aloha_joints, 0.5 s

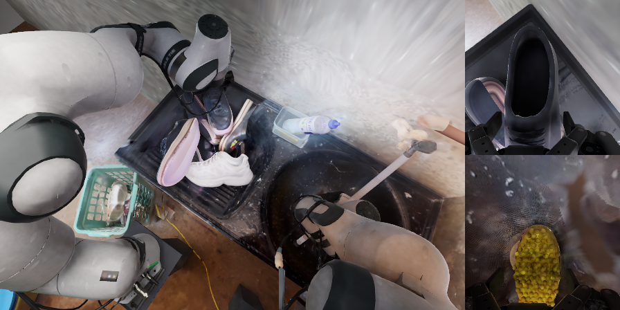R joints 10 32 -9 -137 22 168 -61, 469 -273 633, -1 0 -100, 65 -76 0, 89. L joints 26 16 -22 -116 24 138 -62, 628 342 884, 15 19 -97, 77 -63 -1, 89. Camera 229 6 1572, 30 18 -94, 54 -84 1
[0.460, 0.280, -0.377, -2.024, 0.424, 2.407, -1.091, 1.00, 0.178, 0.564, -0.155, -2.399, 0.389, 2.934, -1.058, 1.00]

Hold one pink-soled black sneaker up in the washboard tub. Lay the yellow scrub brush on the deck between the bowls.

[0.445, 0.273, -0.362, -2.043, 0.436, 2.437, -1.117, 0.51, 0.178, 0.568, -0.155, -2.392, 0.390, 2.933, -1.058, 0.51]
